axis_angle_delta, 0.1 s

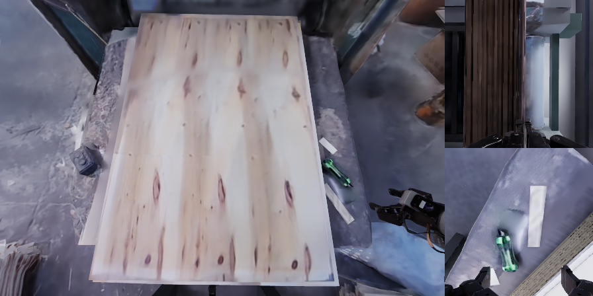R 539 -550 187, 41 24 -88, -50 87 0, 87. L 247 9 95, 100 0 0, 0 0 100, 5. Camera 466 -11 866, 34 -1 -94, 1 -100 1

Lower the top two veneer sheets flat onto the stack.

right position: 0.0 0.0 0.0; rotation: -0.10 0.29 0.95 0.1; gripper: 8.8
left position: 1.7 0.0 0.0; gripper: 0.5
